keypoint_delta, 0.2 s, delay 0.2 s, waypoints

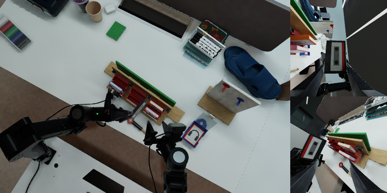R 42 935 83, -35 35 87, 78 63 5, 74. L -53 910 118, 98 -20 -1, -20 -98 0, 54. Camera 1126, 0 98 20, 100 0 0

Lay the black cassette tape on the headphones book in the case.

R490497505502441502458491502 L500500500503513500497487500
